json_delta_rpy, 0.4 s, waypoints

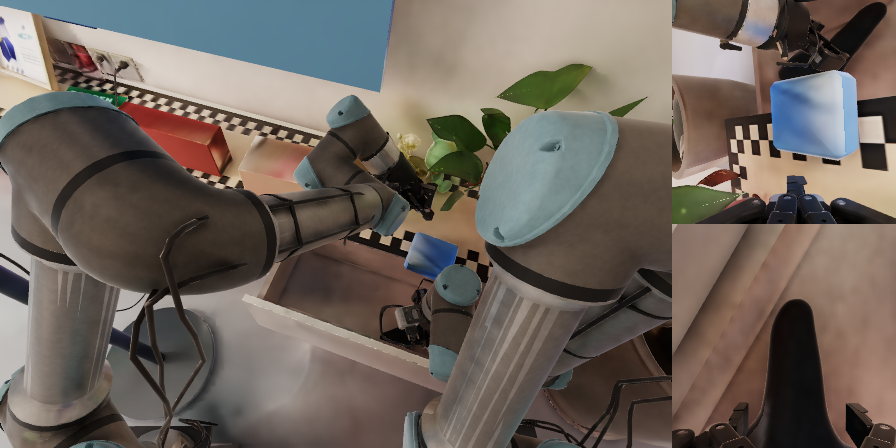R 293 -226 132, 0 0 -100, 98 18 0, 80. L 498 -222 353, -27 -64 -72, 34 63 -70, 0. Camera 66 -3 1018, 52 -1 -85, 0 -100 1

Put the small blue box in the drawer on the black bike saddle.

{"right": {"position": {"x": 0.1, "y": -0.2, "z": 0.1}, "grip": 0.92}, "left": {"position": {"x": 1.5, "y": 15.1, "z": 34.3}, "rotation": {"roll": -2.4, "pitch": -5.3, "yaw": 0.6}}}
